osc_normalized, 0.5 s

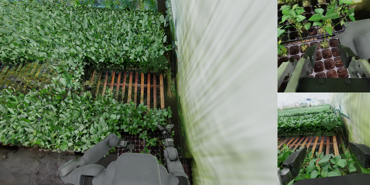R 470 -210 380, 98 13 -17, 13 -99 2, 88. L 216 21 179, -11 -67 -73, -98 18 -1, 44. Camera 62 -2 1563, 49 3 -87, 7 -100 1

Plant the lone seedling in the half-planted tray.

[0.000, 0.000, 0.000, 0.000, 0.000, 0.000, -1.00, -0.001, 0.026, 0.046, 0.010, 0.007, 0.000, -0.13]
